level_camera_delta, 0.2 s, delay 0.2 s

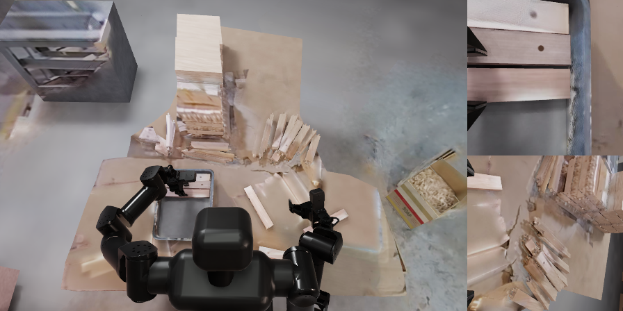R 302 1168 444, -23 56 80, 96 1 27, 107. L -233 1388 558, 34 94 -1, -4 0 -100, 49. Camera 1428, 1 88 48, 100 -1 0

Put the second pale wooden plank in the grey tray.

L500493499500501500501
